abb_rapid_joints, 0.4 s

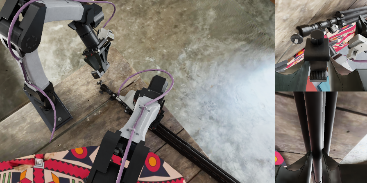R joints 29 105 62 -48 0 -76, 277 -107 44, -1 -1 -100, 97 25 -1, 14. L joints 20 107 62 -63 41 -12, 244 184 99, 0 -70 -72, 62 -56 55, 30. Camera 133 -187 893, 20 25 -95, 79 -62 0
T_ROB_R: MoveAbsJ [29.0,104.8,62.4,-48.3,0.2,-75.6], vmax, fine, tool0;
T_ROB_R: g_MoveTo 14.4;
T_ROB_L: MoveAbsJ [19.8,106.6,61.7,-63.2,41.0,-11.7], vmax, fine, tool0;
T_ROB_L: g_MoveTo 30.2;

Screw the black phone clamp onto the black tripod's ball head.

T_ROB_R: g_MoveTo 0.0;
T_ROB_L: MoveAbsJ [24.9,106.0,56.1,-60.7,38.1,-6.3], vmax, fine, tool0;
T_ROB_L: g_MoveTo 0.0;
